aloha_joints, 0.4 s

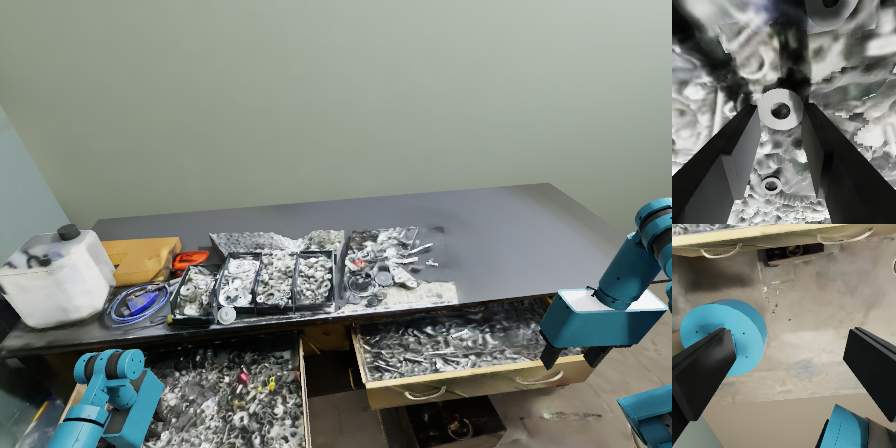R joints 148 -70 59 112 71 -142 -115, 376 -416 182, -1 -1 -100, 4 -100 1, 72. L joints -96 -94 88 -90 -2 93 -90, 417 450 -179, 6 -9 -99, 100 3 6, 27. Torso joints 208. Base. Camera 54 -2 707, 81 0 -58, 0 -100 0
[-1.681, -1.635, 1.534, -1.573, -0.027, 1.626, -1.565, 0.37, 2.586, -1.226, 1.037, 1.962, 1.232, -2.479, -2.012, 1.00, 0.208, 0.000, 0.000, 0.000]

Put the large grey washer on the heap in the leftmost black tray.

[-1.681, -1.635, 1.534, -1.579, -0.027, 1.636, -1.565, 0.36, 2.586, -1.226, 1.037, 1.962, 1.232, -2.479, -2.012, 1.00, 0.208, 0.000, 0.000, 0.000]
